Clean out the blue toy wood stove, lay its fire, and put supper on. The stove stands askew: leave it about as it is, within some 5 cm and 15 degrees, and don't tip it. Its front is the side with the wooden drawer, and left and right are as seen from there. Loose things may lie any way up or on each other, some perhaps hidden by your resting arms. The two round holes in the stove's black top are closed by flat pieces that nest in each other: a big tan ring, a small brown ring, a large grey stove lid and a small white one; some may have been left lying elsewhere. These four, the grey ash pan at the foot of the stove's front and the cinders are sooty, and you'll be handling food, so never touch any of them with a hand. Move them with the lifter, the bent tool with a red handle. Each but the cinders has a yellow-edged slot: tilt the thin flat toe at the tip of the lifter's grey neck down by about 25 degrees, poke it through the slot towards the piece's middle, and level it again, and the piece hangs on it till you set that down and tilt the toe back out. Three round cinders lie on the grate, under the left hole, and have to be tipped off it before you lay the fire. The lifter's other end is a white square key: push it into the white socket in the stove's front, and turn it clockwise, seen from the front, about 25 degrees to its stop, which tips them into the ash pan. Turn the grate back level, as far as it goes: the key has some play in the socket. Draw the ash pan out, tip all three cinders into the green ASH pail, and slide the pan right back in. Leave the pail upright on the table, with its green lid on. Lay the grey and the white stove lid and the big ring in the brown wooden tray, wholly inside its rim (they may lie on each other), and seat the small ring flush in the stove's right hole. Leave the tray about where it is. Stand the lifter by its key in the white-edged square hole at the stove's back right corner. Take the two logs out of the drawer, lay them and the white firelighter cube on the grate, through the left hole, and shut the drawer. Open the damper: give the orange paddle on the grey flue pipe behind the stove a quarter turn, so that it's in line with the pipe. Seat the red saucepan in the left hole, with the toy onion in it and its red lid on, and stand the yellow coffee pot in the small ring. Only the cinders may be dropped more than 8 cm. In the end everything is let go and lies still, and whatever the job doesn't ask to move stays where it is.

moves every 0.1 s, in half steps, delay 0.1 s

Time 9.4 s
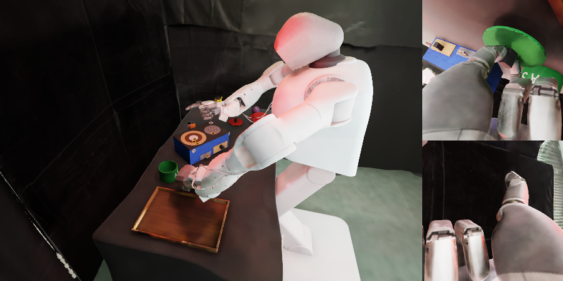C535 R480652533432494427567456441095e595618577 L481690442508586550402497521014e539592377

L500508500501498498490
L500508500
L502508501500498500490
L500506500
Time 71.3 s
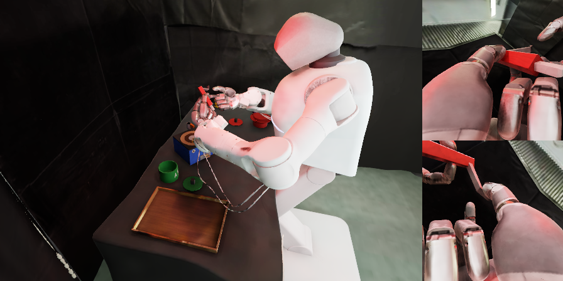C535 R502612503439444444572432489028e620655547 L495609484525432569475565572014e546607373

R505502506
R505502506
R505504506
R503502503
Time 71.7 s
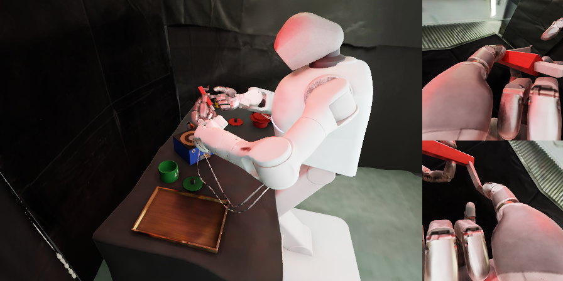C535 R503613504439444444572432489028e621654548 L495609484525432569475565572014e546607373

hold
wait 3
R502520515498500493500e512498508
R514570550495502475500e545490530
R535618584493502456500e580474554
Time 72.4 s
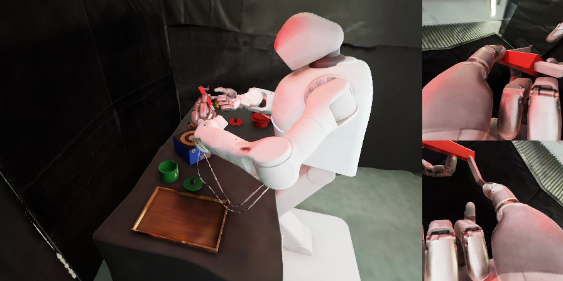C535 R504617508436446445569428489028e625653550 L495609484525432569475565572014e546607373

R556638597492500445500e597458567
R567628587492500445500e590446567
R566598566493498454500e571444555
R545558539496498472500e544462534
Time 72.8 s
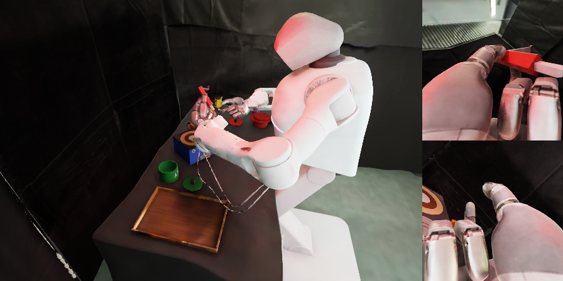C535 R516644526420471448537407496028e642645562 L495609484525432569475565572014e546607373

R517522513501500490500e515484513
R504504501
hold
hold
